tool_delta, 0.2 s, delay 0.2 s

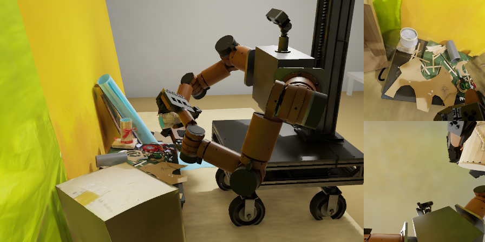R 7 669 1787, 12 -91 -40, -77 -34 55, 150, tips -94 -45 167, -184 -207 115, -161 -231 111, -37 -90 42, -19 -109 36. L -55 623 1707, -34 91 24, -74 -42 52, 53, tips -90 68 153, -118 141 147, -89 154 146, -37 91 42, -19 109 34. Camera 911, 0 34 94, 100 0 0

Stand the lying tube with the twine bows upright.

R500500509500500500480t500494497i517514516m517515518r500500500l500500499 L500500500500500500497t500500500i500500500m500500500r500500501l500500500
